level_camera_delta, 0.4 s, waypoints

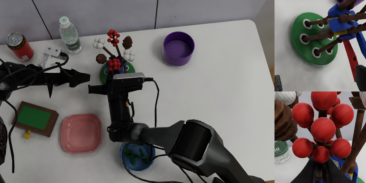R -79 876 407, -18 20 96, 97 17 14, 7. L -191 916 402, 74 62 27, 67 -61 -42, 85. Camera 1018, 0 94 35, 100 0 0

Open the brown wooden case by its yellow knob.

R499500499500499500512 L468502479500496513449
